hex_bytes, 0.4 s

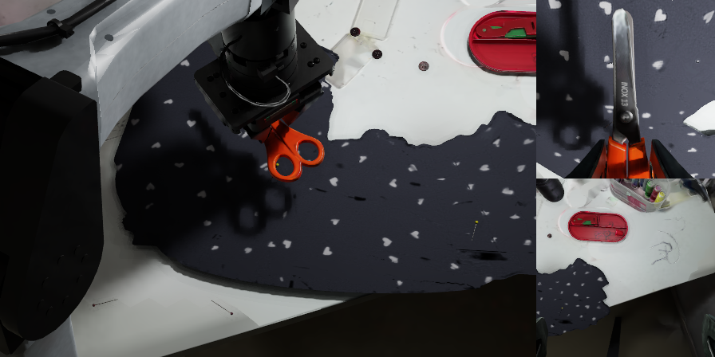R 282 397 272, 0 88 47, 100 0 0, 98. L -58 633 318, -3 100 -5, 82 5 56, 28. Camera 708, -9 92 38, 100 9 0

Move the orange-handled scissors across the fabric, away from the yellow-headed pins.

800800800800800800000A7D6E78587FE7F67FCC37
